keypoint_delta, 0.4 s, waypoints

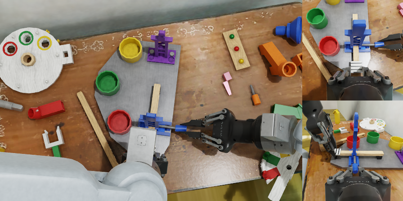R 56 826 126, -82 55 13, 13 -3 99, 15. L -24 824 69, 5 96 28, 99 -1 -14, 30. Camera 864, -2 97 23, 100 2 0

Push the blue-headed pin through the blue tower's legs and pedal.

R493501500501499514497500485 L499501500471499504530499496
